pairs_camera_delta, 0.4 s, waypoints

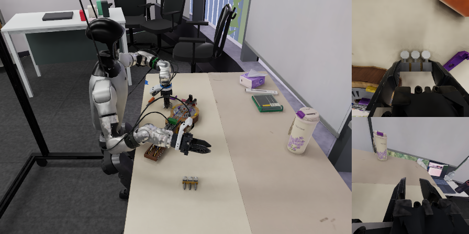R 110 107 872, 98 22 -2, -10 37 -92, 29. L -46 -72 1372, 4 81 59, -1 -59 81, 58. Camera 768, 0 -81 -59

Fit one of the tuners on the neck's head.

R: position x=-13 y=-6 z=-25 rotation rx=-6.8 ry=+1.8 rz=-3.3 grip=-9 | L: position x=-4 y=-13 z=-19 rotation rx=-3.2 ry=-0.8 rz=+0.2 grip=-15
